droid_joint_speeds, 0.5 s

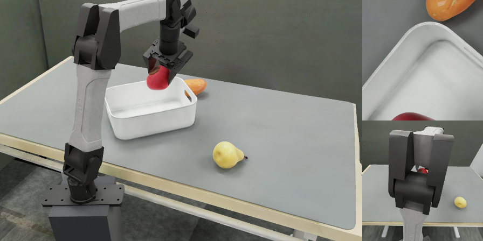R joints -35 110 105 -68 -18 -1, 347 -182 158, 42 8 -90, -46 -84 -29, 66. Camera -660 -248 666, 83 0 -56, 0 -100 -1

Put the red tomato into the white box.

[0.23, 0.10, -0.34, 0.30, 0.08, -0.49, 0.65]
